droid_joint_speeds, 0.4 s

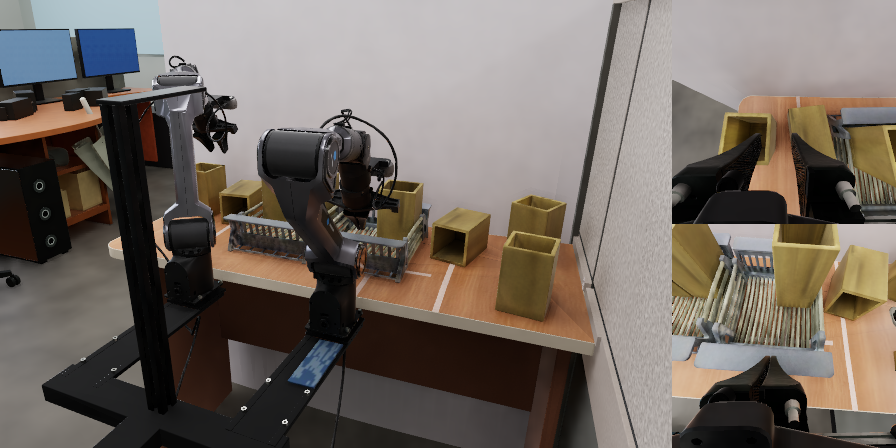R joints 4 44 -26 0 45 1, 185 -138 128, 52 5 -85, 7 -100 -1, 0. L joints 35 106 -97 -16 64 38, 407 359 200, 47 -1 -88, 0 -100 1, 37. Camera -770 -462 515, 87 35 -36, 37 -93 0

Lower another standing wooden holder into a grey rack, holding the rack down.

[0.01, 0.04, 0.22, -0.02, -0.27, 0.02, 1.00, 0.30, 0.31, -0.30, -0.19, 0.05, 0.38, 0.62]
